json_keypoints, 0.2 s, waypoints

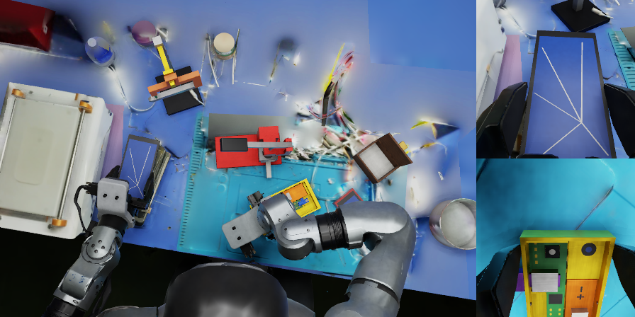R 157 -47 17, -6 9 -99, 88 47 -1, 68. L 232 208 71, 85 -15 -50, -17 -98 0, 63. Camera 159 8 873, 14 0 -99, 4 -100 1
{"right": {"points": [163.9, -57.8, 136.8, 118.2, -67.4, 17.8, 195.9, -26.5, 17.1]}, "left": {"points": [129.5, 226.5, 130.5, 224.8, 167.7, 70.8, 239.1, 249.1, 70.7]}}

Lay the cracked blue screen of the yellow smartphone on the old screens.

{"right": {"points": [163.7, -57.1, 137.5, 125.6, -62.5, 18.2, 189.1, -28.8, 18.1]}, "left": {"points": [129.4, 226.4, 130.3, 226.1, 175.4, 70.7, 237.6, 241.1, 70.6]}}
